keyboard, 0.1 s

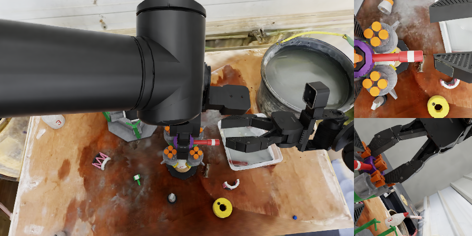R 120 537 220, -100 6 -5, -1 50 87, 69. L 14 535 196, -1 100 -1, -5 -1 -100, 48. Camera 761, 0 90 44, 100 0 0

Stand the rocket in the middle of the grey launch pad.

R> a2 f7 s3 k1 e2 j3 z21 L> a2 r4 w1 i2 e2 l3 x44
